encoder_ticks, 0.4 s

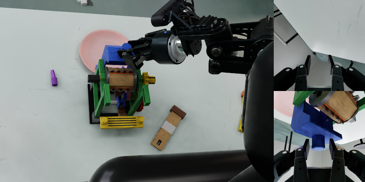R joints 114 -22 -26 96 -47 16 -18, 426 -9 245, 47 46 -76, -68 73 2, 41. L joints 39 61 -86 -125 54 26 29, 309 419 157, 75 17 -64, -62 50 -60, 41. Camera 3 203 857, 42 -30 -85, -15 -95 27
3339,1803,1756,3137,1518,2226,1847,41,2491,2740,1067,624,2660,2342,2374,41

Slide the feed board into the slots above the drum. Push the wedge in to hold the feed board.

3371,1760,1760,3182,1532,2240,1838,42,2491,2740,1067,624,2660,2342,2374,42
